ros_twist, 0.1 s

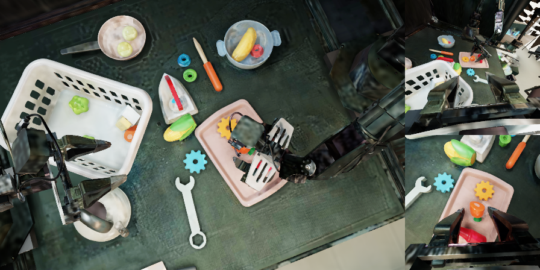R -48 -117 29, 44 34 -83, 62 -78 1, 57. L -5 136 185, -1 -92 -39, -95 -11 30, 63. Camera -107 6 701, 17 -6 -98, -35 -94 0

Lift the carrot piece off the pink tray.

right_twist: {linear: {x: 0.000, y: 0.000, z: 0.000}, angular: {x: 0.00, y: 0.00, z: 0.00}}
right_gripper: {position: 0.052}
left_twist: {linear: {x: 0.000, y: 0.000, z: 0.000}, angular: {x: 0.00, y: 0.00, z: 0.00}}
left_gripper: {position: 0.063}
